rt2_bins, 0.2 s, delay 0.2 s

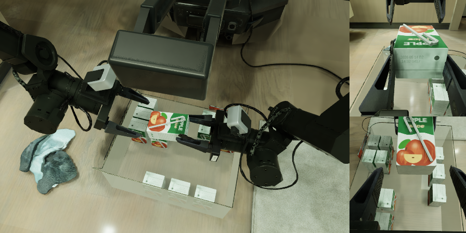R 281 -98 270, -2 91 -41, 100 3 0, 80. L 278 2 249, 3 -100 5, -100 -3 2, 50. Camera 556 42 768, -50 -11 -86, -21 98 0

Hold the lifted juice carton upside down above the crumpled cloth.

0 127 140 121 128 129 128 54 128 128 128 128 128 128 166
